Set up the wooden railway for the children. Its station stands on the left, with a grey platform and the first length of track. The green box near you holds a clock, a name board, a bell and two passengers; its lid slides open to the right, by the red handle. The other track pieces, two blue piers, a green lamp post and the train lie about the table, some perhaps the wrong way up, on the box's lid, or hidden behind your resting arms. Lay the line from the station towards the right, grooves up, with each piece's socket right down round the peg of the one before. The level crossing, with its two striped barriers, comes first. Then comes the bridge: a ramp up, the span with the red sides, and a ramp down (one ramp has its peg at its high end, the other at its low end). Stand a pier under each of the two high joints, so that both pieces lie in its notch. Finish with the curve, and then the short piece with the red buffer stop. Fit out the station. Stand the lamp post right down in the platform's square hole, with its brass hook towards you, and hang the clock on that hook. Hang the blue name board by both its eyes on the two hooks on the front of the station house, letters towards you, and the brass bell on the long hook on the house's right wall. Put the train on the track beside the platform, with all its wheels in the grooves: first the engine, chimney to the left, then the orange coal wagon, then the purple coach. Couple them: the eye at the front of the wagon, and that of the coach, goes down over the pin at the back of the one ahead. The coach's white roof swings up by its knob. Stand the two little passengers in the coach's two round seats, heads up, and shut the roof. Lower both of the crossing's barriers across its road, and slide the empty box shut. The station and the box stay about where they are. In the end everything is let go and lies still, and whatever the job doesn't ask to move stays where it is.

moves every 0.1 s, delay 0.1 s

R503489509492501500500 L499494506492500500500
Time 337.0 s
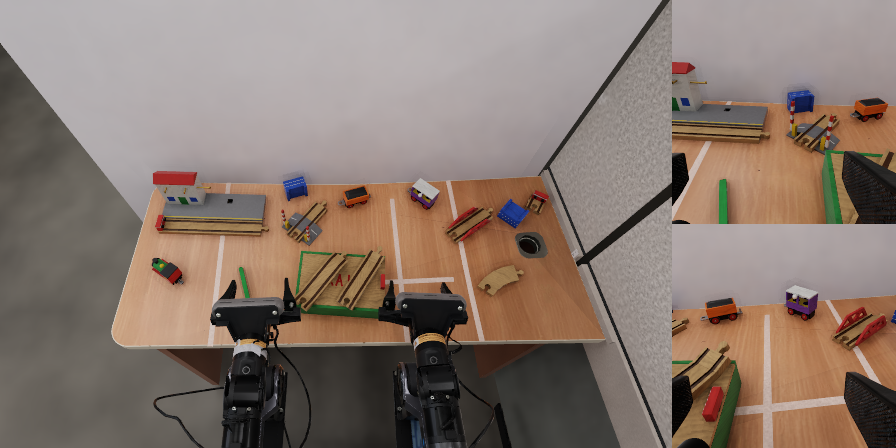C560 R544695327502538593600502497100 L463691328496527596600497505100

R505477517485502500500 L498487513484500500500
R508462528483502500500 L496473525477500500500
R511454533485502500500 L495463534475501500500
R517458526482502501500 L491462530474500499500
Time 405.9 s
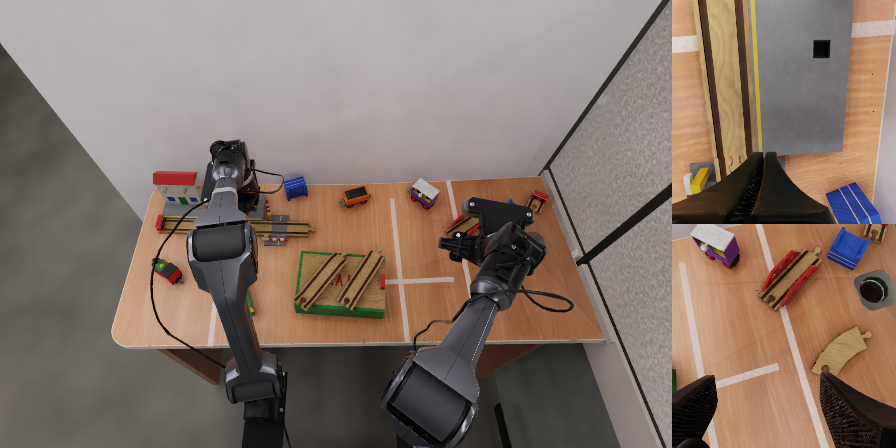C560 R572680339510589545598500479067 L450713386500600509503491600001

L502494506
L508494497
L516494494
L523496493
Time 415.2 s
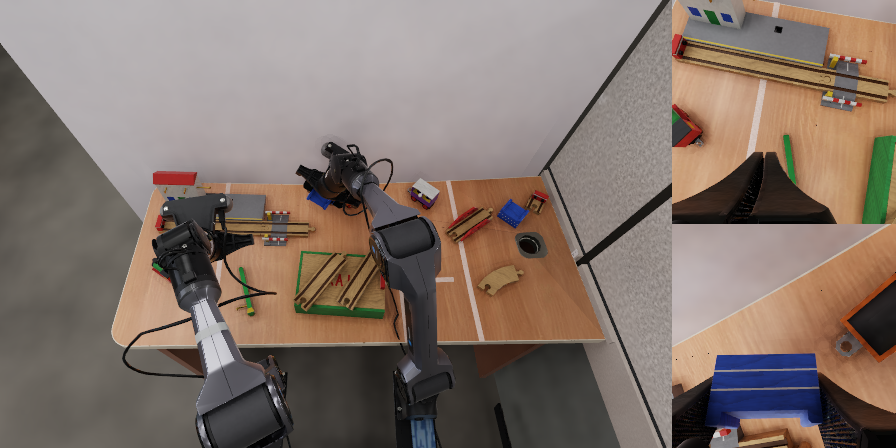C560 R494713394472591531583539460056 L441680341491589545598500521001

R527495475473526521490
R527494476474526521490
R526494476474526521490
R526494476474526521490
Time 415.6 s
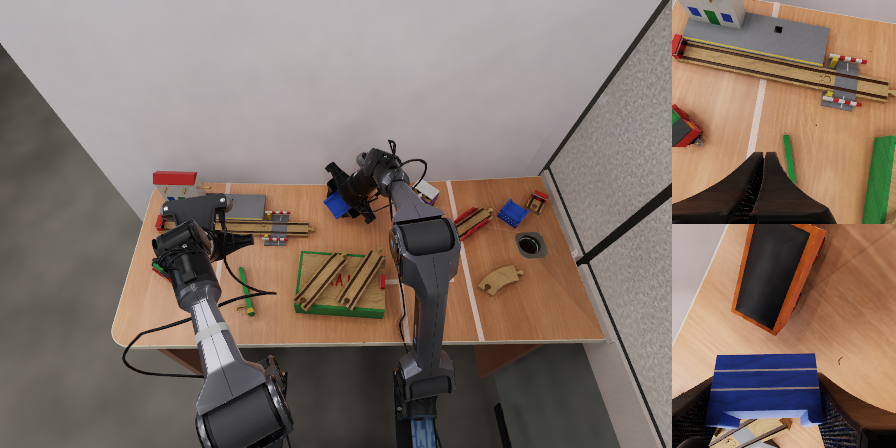C560 R504714387460590514557537426056 L441680341491589545598500521001

R524496476473526521490
R523498477473526522490
R520504479474526522490
R518510480474525522490
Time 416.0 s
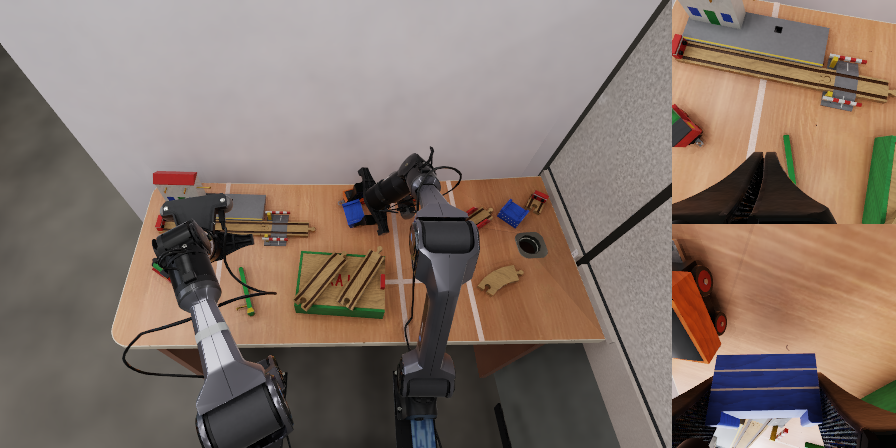C560 R514714381445583505523521405056 L441680341491589545598500521001

R514517485479519518490
R511521489484513514490
R504513494491507509490
R499505497496503506490
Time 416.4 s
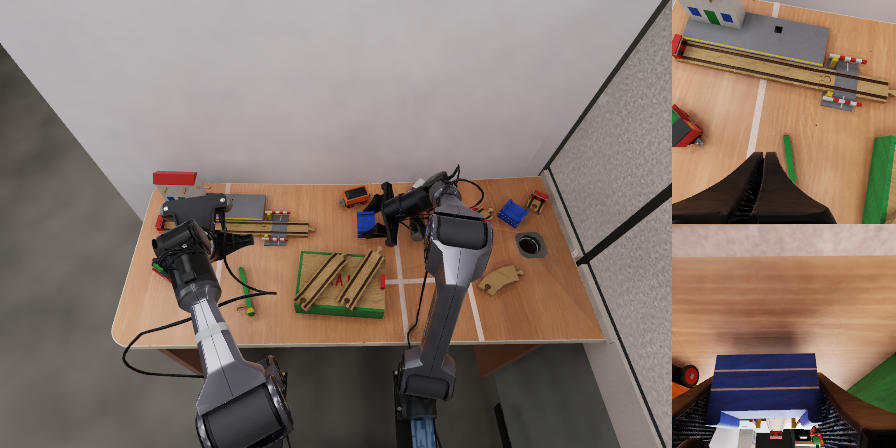C560 R521720377433574502500502400056 L441680341491589545598500521001

R496498498499500504490
R496497499499499504490
R496497498499499503490
R496497498499499503490
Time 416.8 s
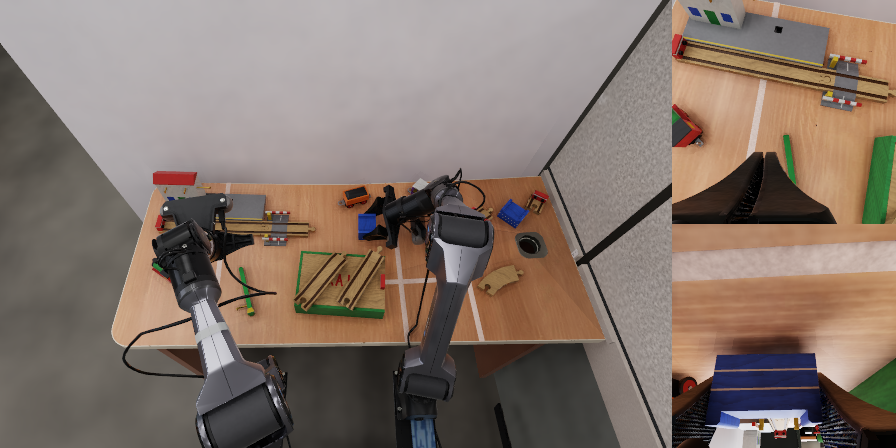C560 R521722376432573502498501400056 L441680341491589545598500521001

R497497499
R497497499
R499498500
hold
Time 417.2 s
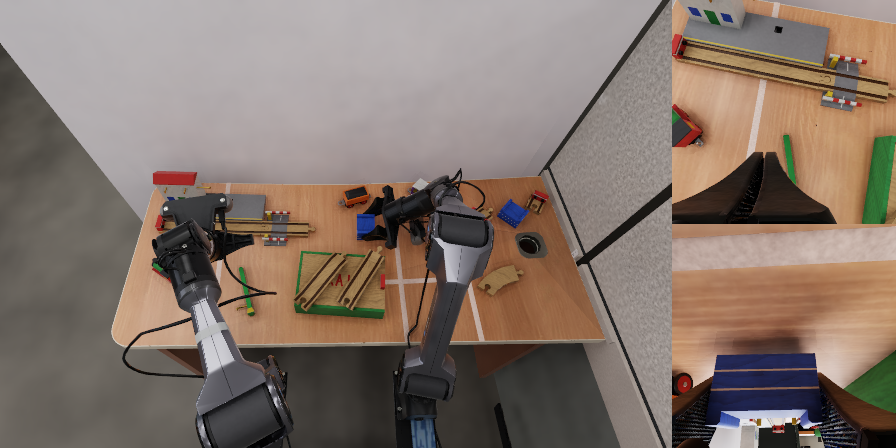C560 R520721376430572501499500400056 L441680341491589545598500521001

hold
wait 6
R499504500
R499506499
R499507499
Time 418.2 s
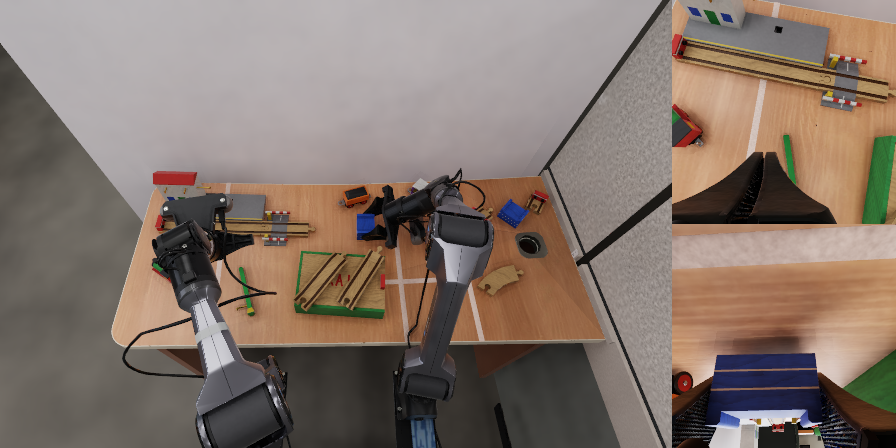C560 R520721376430572501499500400056 L441680341491589545598500521001

R499508500
R500510500
R500509500
R500506499
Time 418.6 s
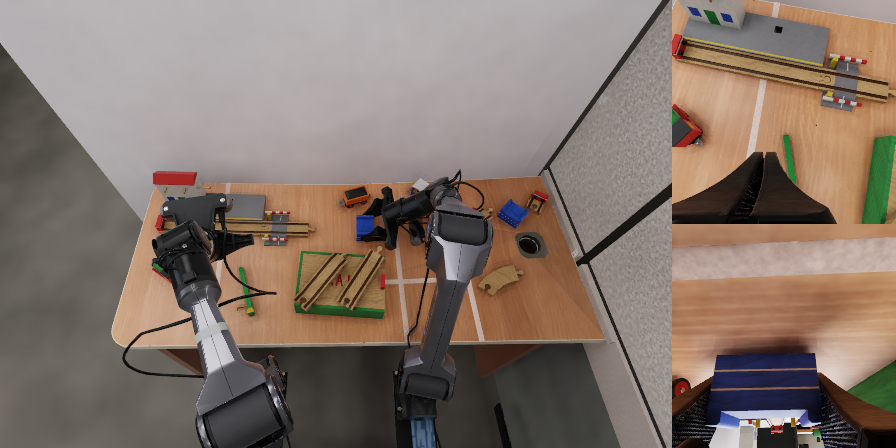C560 R520723376430571500499500400056 L441680341491589545598500521001

R500504499
R500504499
R500504499
R500503499
R500503499
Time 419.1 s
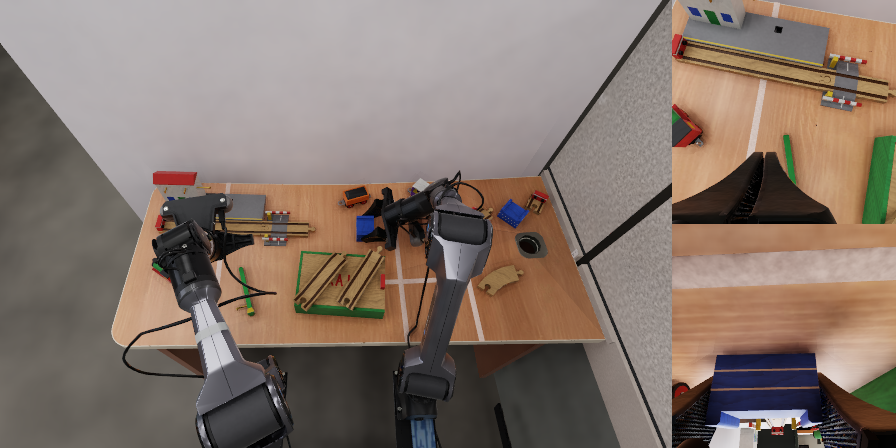C560 R520723376430571501499500400056 L441680341491589545598500521001

R499502499
R500502499
hold
hold
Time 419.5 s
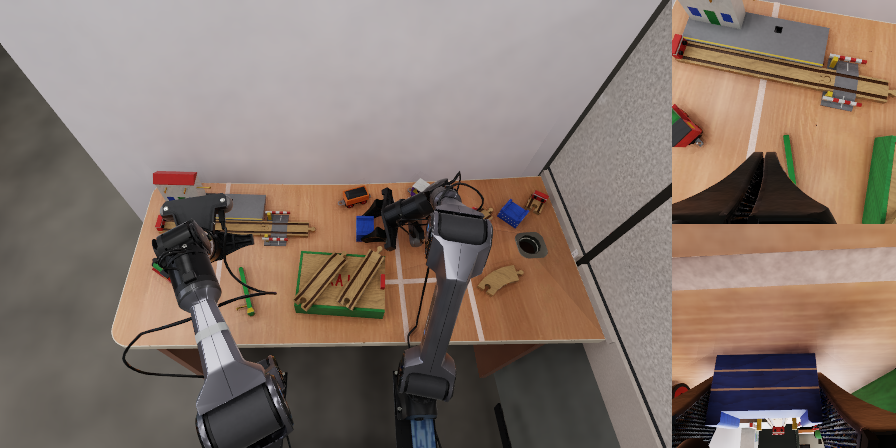C560 R520724376430571501499500400056 L441680341491589545598500521001

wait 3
R500501499500500499514
R500501499500500499513
R500500500500500500509
R500498501
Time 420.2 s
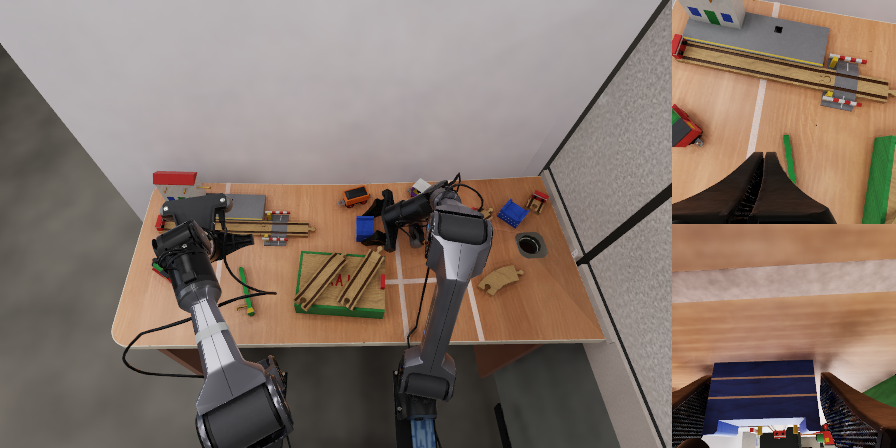C560 R520725376431572502498500400067 L441680341491589545598500521001

R500497501
R499497500
R509488500501500500500
R518478500502501499500
R528469501504504497500
R533463502506506496500
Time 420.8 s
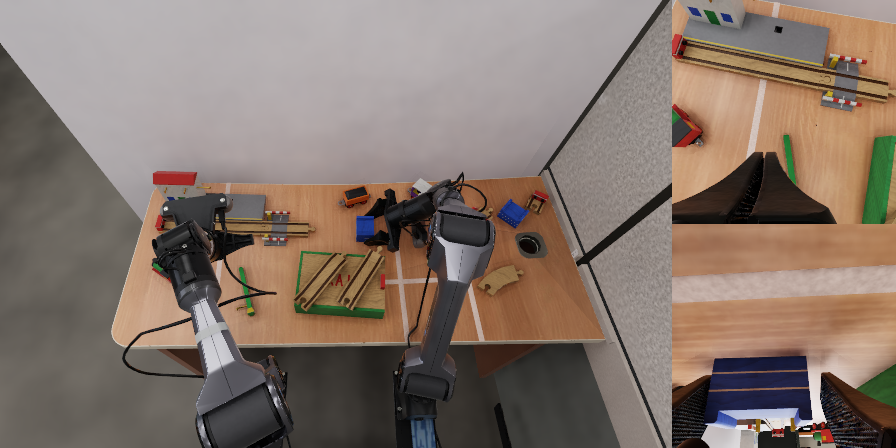C560 R523722375431572502498500400068 L441680341491589545598500521001

R524473502505504497500
R512485501503502499500
R504493500
R501495500
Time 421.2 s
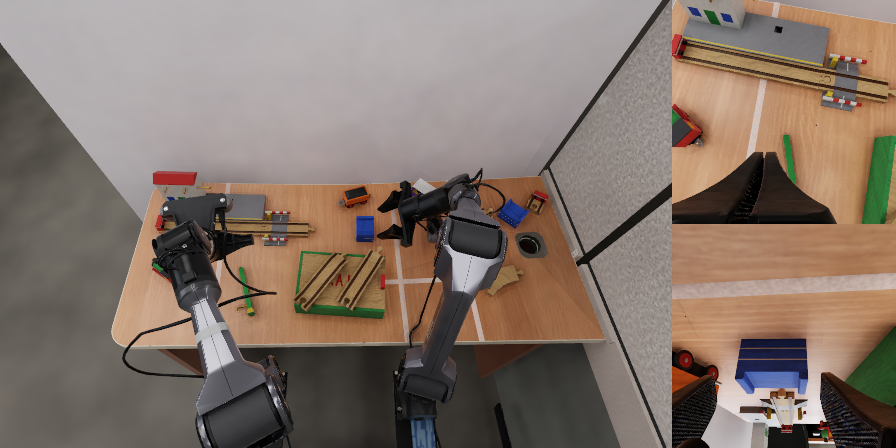C560 R529715376433574508494505400068 L441680341491589545598500521001

R501495500
R501495501
R501495500
R501497500
R501498501
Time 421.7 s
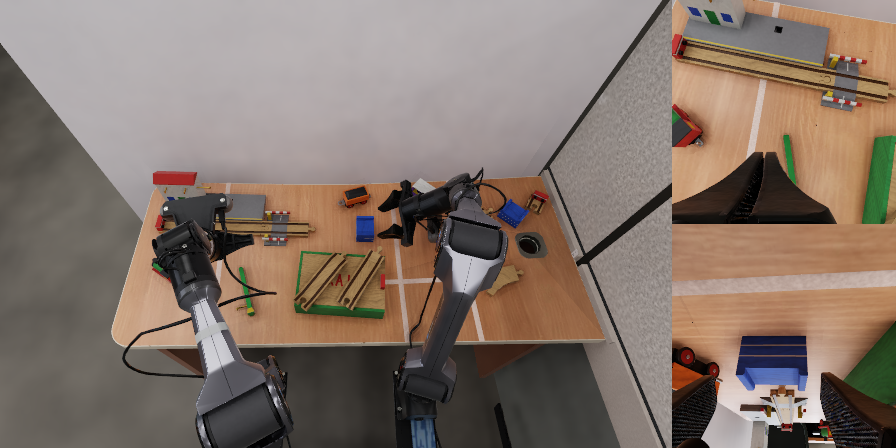C560 R530714376433574508494505400068 L441680341491589545598500521001

hold
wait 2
R498495498507492497500 L488498493500495500500
R496490496514484494500 L476497487500490500500
R493485493521474492500 L462494480500485500500
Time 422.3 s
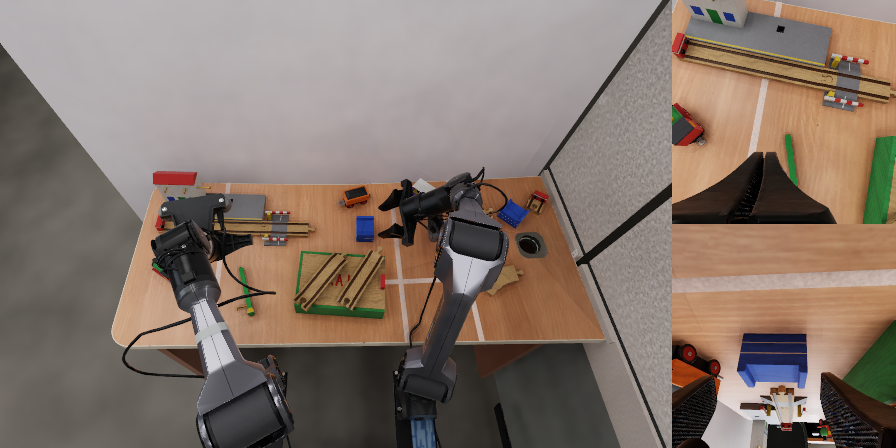C560 R530713376434575509496509400068 L439680340489589544597500523001

R492484491525469490500 L456492477501483500500
R490483489527467489500 L454491475501482500500
R490483488527466489500 L453492475501481499500
R490486488527465489500 L457495477500483499500
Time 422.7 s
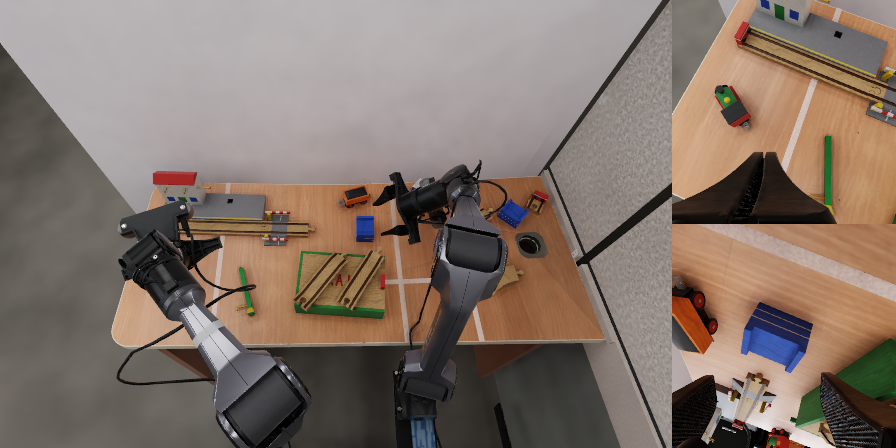C560 R528706373439578510529534411068 L425677333479588542590501543001

R490488489526465489500 L462496479500485499500
R489492487525464490500 L477498487500491499500
R488495486524463490500 L490500494500496499500
R486498484522462490500 L498501499
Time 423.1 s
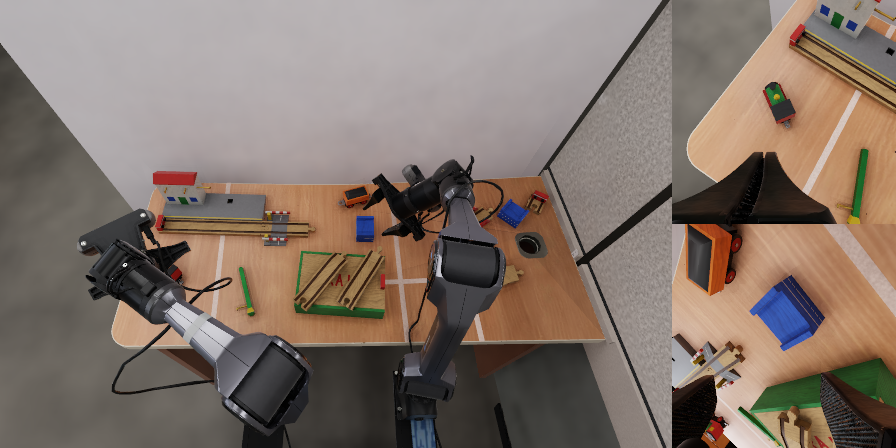C560 R524701369443582509563551442068 L413675326473588538582501557001

R485500484521461491500
R485500484520461491500
R485500483520460492500
R485500483519460492500
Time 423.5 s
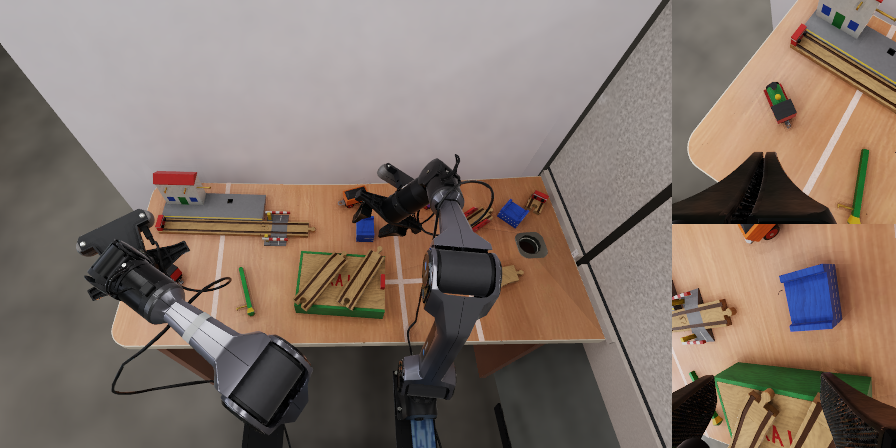C560 R519700364447585505584553486068 L413675326473588538582501557001

R485501482519460493500
R485501482518459493500
R485501482518459494500
R485500483518459494500
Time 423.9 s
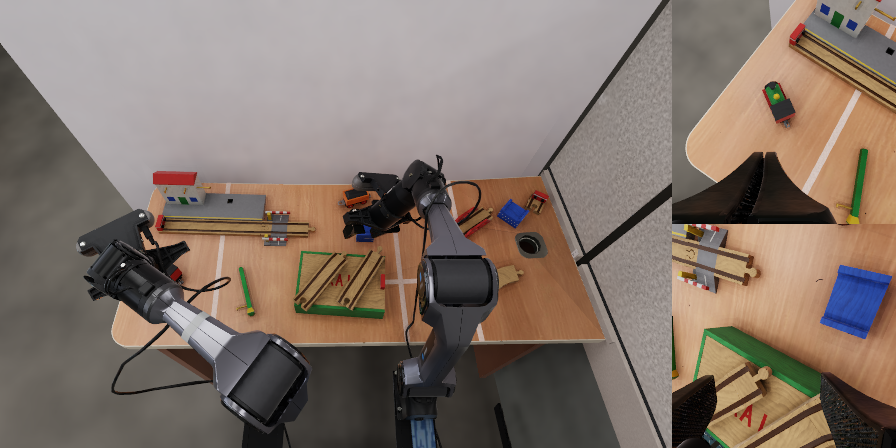C560 R514699358453588500583545534068 L413676327474589538582500557001

R485500483518458495500
R486500483517458495500
R486500483517458495500
R486500483516458495500
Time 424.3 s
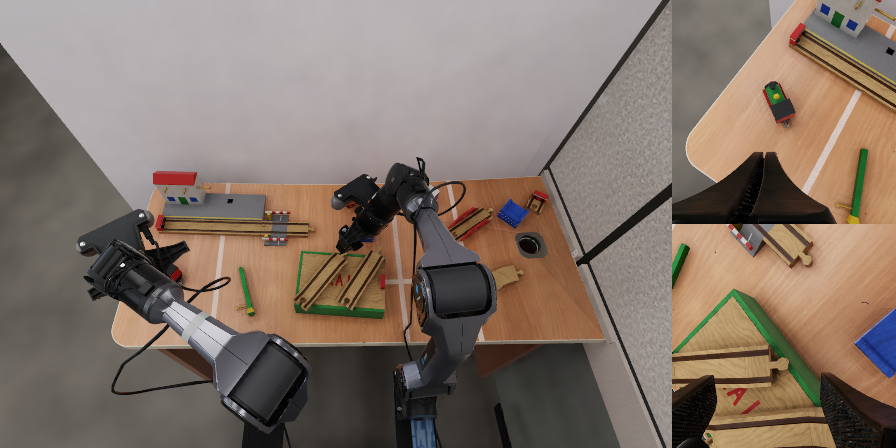C560 R509698353458591497559530575068 L413676326474589538582500557001

R486500483516458496500
R486500483515458496500
R486500483515458496500
R486500483514457497500
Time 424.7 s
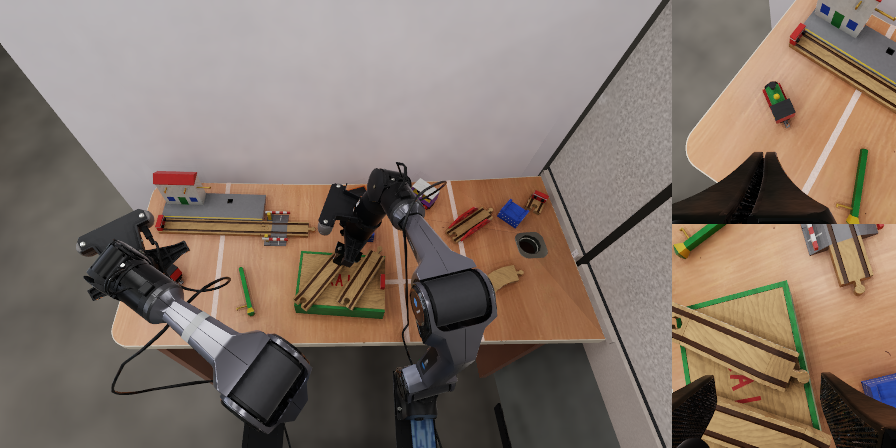C560 R505696348464593495519513597068 L413676326474589538582500557001

R486500483514457497500
R486501483513457497500
R487501483513457497500
R487500483513457497500
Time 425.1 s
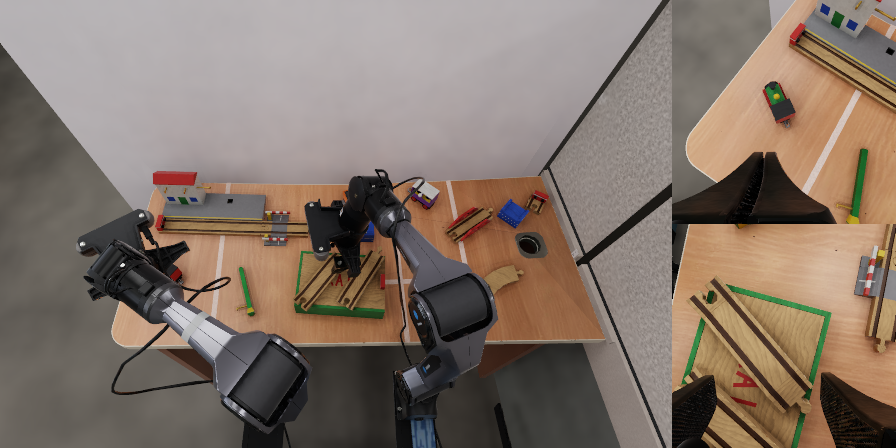C560 R499695343469595493473498596068 L413676326474589538582500557001

R487500483513457497500
R488506484509461497500
R489513485505466496500
R493512490502479497500
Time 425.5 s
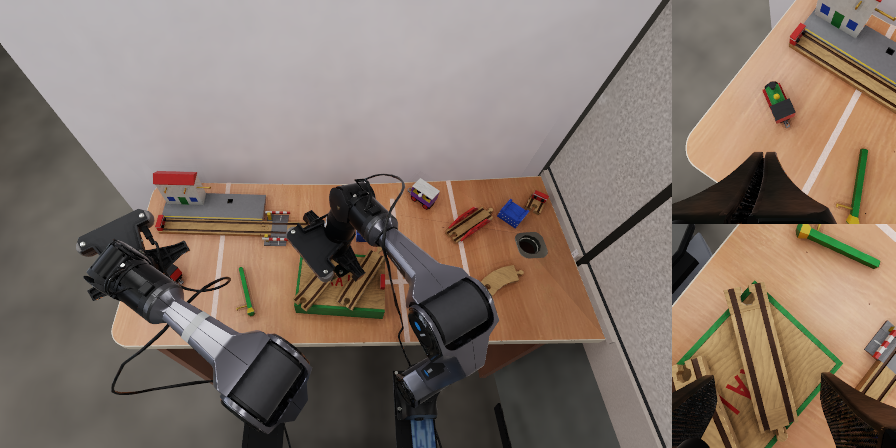C560 R495695338474596493433488574068 L413676326474589538582500557001

R497511494500489498500
R499509497499495498500
R500508498499498498500
R500508499
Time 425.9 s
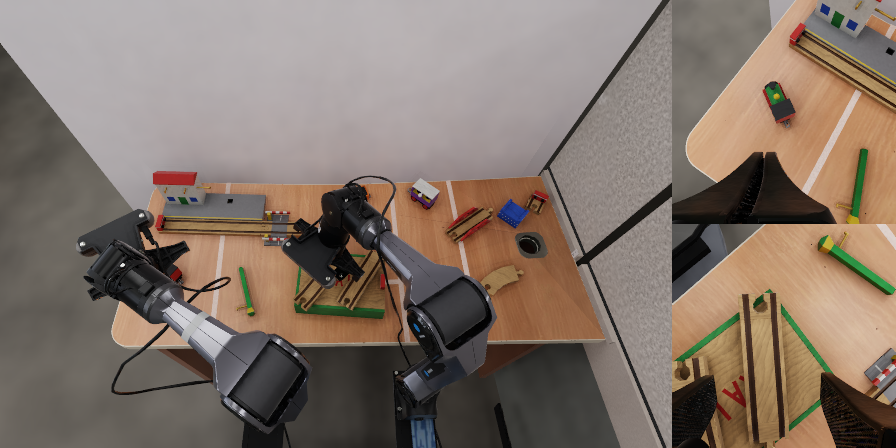C560 R493696336476597492424487564068 L413676326474589538582500557001

R500507499
R500506499
R499504500
R499502501
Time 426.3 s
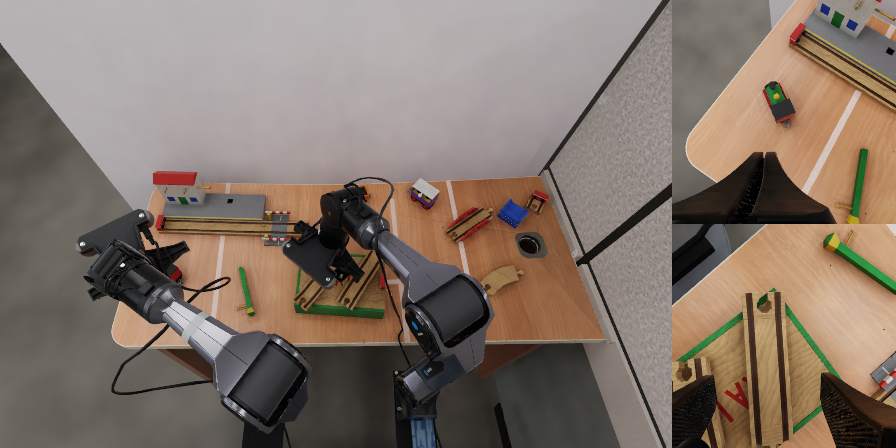C560 R494697336478597490424489564068 L413676326474589538582500557001

hold
hold
hold
R497511498496498498500
R495522495492497497500
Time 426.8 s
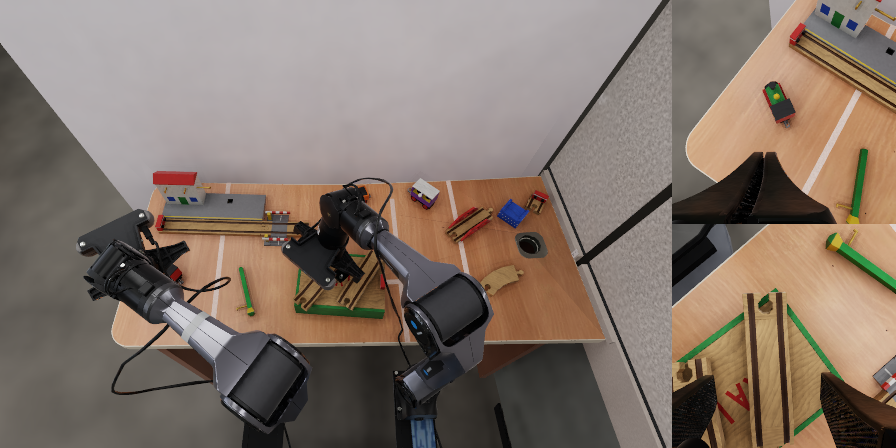C560 R494698335479597489423490563068 L413676326474589538582500557001

R493531493491497496500
R492533493493498497500
R492527493496499499500
R493521494
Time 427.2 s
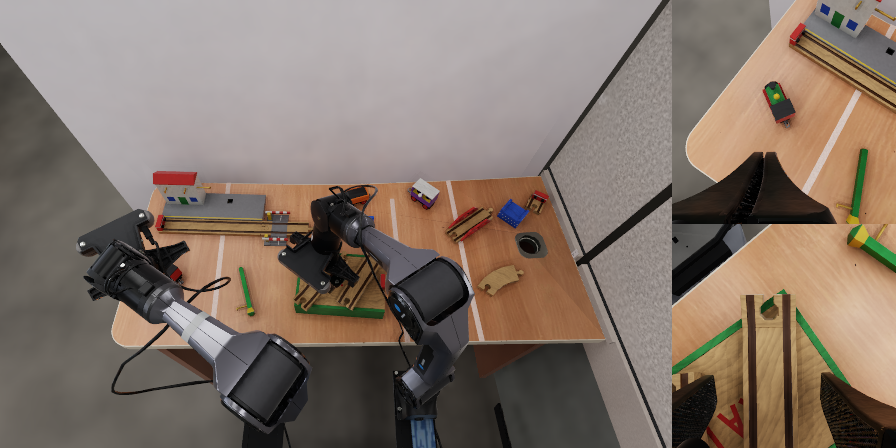C560 R492708334484597481421499561068 L413676326474589538582500557001

R495511496
R497504498
R497500499
R498499499
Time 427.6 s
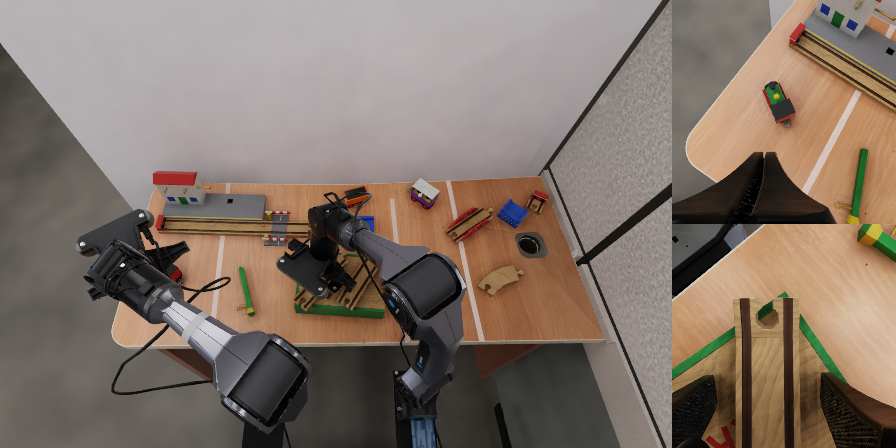C560 R491712333485597481420499561068 L413676326474589538582500557001

R498499498
R498499499
R498499499
hold
R500500500500500500460
